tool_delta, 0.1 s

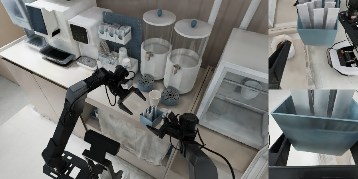R 86 707 449, -77 24 60, 62 3 78, 79. L 8 659 507, 74 34 -57, -61 0 -79, 100. Camera 880, -1 73 68, 100 1 0

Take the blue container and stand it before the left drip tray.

R504499500500501499493 L500500499500500500501
